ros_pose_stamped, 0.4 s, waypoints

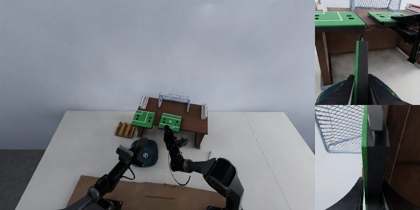R 401 4 225, 97 25 -3, -3 -1 -100, 14. L 272 163 201, 88 -41 -26, -42 -91 1, 14. Camera -93 33 987, 66 4 -75, 7 -100 1
right_pose: {position: {x: 0.4005, y: 0.0038, z: 0.2251}, orientation: {x: -0.569, y: 0.437, z: -0.426, w: 0.551}}
right_gripper: {position: 0.0141}
left_pose: {position: {x: 0.2716, y: 0.1627, z: 0.2005}, orientation: {x: 0.775, y: -0.164, z: 0.595, w: 0.136}}
left_gripper: {position: 0.0139}

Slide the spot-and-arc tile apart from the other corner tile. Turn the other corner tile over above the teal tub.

right_pose: {position: {x: 0.3965, y: 0.0202, z: 0.2228}, orientation: {x: -0.578, y: 0.432, z: -0.416, w: 0.553}}
right_gripper: {position: 0.0541}
left_pose: {position: {x: 0.2770, y: 0.1624, z: 0.1997}, orientation: {x: 0.755, y: 0.239, z: 0.446, w: 0.416}}
left_gripper: {position: 0.0000}
